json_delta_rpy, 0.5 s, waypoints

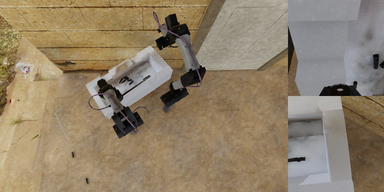R 270 -261 749, 45 -3 -89, -4 -100 1, 87. L 176 155 546, 6 -35 -94, 100 7 4, 11. Camera -211 201 1585, 27 -17 -95, -54 -84 0

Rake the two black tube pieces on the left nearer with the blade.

{"right": {"position": {"x": 0.0, "y": 0.1, "z": 0.0}, "rotation": {"roll": 0.0, "pitch": 0.0, "yaw": -0.1}, "grip": 0.98}, "left": {"position": {"x": -41.9, "y": 181.4, "z": 57.4}, "rotation": {"roll": 8.9, "pitch": 2.5, "yaw": -7.0}, "grip": 0.00}}
